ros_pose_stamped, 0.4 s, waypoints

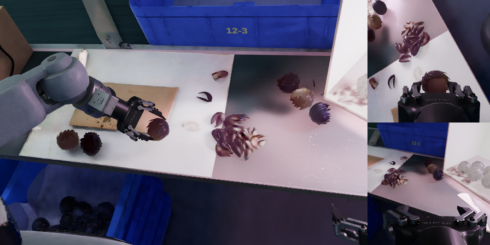R 299 -336 154, 78 24 -58, 28 -96 -1, 102. L 490 115 84, 18 -44 -88, -83 41 -38, 58. Camera -5 -186 858, 54 25 -81, 15 -97 -20
right_pose: {position: {x: 0.2985, y: -0.3358, z: 0.1535}, orientation: {x: -0.881, y: -0.123, z: -0.451, w: 0.071}}
right_gripper: {position: 0.1018}
left_pose: {position: {x: 0.4895, y: 0.1148, z: 0.0842}, orientation: {x: 0.484, y: -0.839, z: 0.245, w: 0.032}}
left_gripper: {position: 0.0582}

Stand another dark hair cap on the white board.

left_pose: {position: {x: 0.4664, y: 0.2270, z: 0.0754}, orientation: {x: 0.487, y: -0.870, z: 0.051, w: -0.062}}
left_gripper: {position: 0.0185}
